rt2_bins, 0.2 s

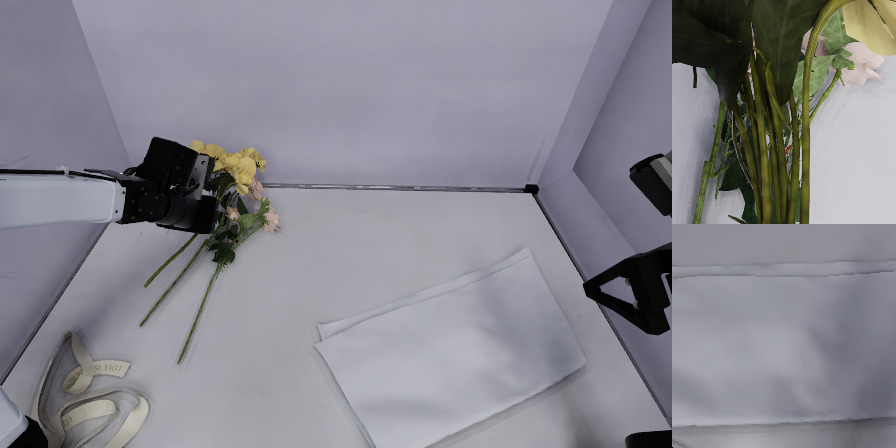R 123 -304 355, 62 27 -73, 41 -91 1, 95. L 440 252 151, 69 -12 -71, -17 -98 0, 11. Camera -165 6 660, 76 -1 -65, 1 -100 2

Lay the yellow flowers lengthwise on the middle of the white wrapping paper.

0 128 128 128 128 128 128 2 121 110 127 129 129 116 255
